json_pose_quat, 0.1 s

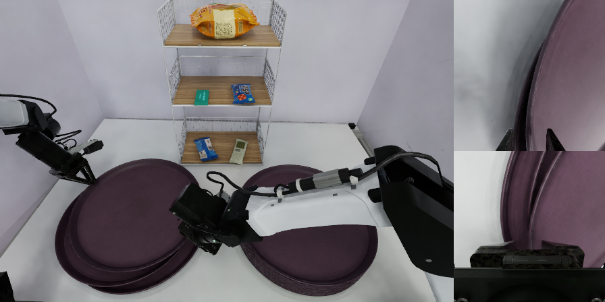R 219 87 48, 41 41 -82, 32 77 55, 33. L 364 413 66, -1 -51 -86, -38 -79 48, 28. Camera -84 5 589, 75 0 -66, 1 -100 1
{"right": {"position": [0.219, 0.087, 0.048], "rotation": [0.160, 0.216, 0.928, 0.258], "gripper": 0.033}, "left": {"position": [0.364, 0.413, 0.066], "rotation": [0.263, 0.945, -0.186, 0.049], "gripper": 0.028}}

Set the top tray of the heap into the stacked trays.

{"right": {"gripper": 0.019}, "left": {"gripper": 0.019}}
